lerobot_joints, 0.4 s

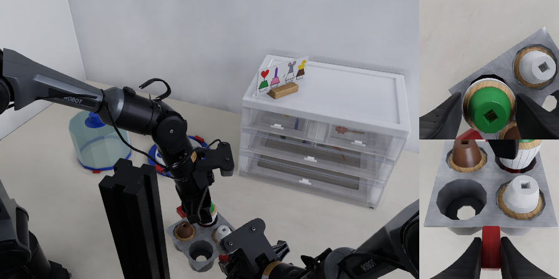R joints 53 90 -12 1 -34 -1, 151 -36 75, 39 66 -64, 86 -50 0, 15. L joints -47 94 -53 -11 38 30, 227 43 113, 12 -28 -95, -91 -42 1, 44. Camera -199 -140 657, 72 30 -62, 38 -93 0
{"right_j1.pos": 52.8, "right_j2.pos": 90.1, "right_j3.pos": -11.6, "right_j4.pos": 0.7, "right_j5.pos": -34.4, "right_j6.pos": -0.9, "right_grip.pos": 15, "left_j1.pos": -47.2, "left_j2.pos": 94.3, "left_j3.pos": -53.5, "left_j4.pos": -11.2, "left_j5.pos": 38.4, "left_j6.pos": 29.9, "left_grip.pos": 44}

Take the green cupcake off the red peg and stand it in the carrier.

{"right_j1.pos": 52.8, "right_j2.pos": 90.1, "right_j3.pos": -11.6, "right_j4.pos": 0.7, "right_j5.pos": -34.4, "right_j6.pos": -0.9, "right_grip.pos": 0, "left_j1.pos": -45.3, "left_j2.pos": 94.2, "left_j3.pos": -59.6, "left_j4.pos": -7.6, "left_j5.pos": 44.0, "left_j6.pos": 20.2, "left_grip.pos": 44}
